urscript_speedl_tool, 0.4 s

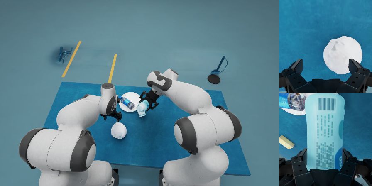R 25 926 528, -55 79 -27, 71 27 -65, 59. L -205 991 451, -6 98 -20, 98 2 -18, 85. Camera 1134, 0 82 57, 100 1 0

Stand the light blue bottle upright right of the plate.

speedl(in_tool([0.064, 0.078, -0.079, 0.22, -0.36, 0.30]), a=5) # right
rq_move(129) # right
speedl(in_tool([-0.021, 0.097, 0.002, 0.01, -0.08, 0.05]), a=5) # left
rq_move(0) # left
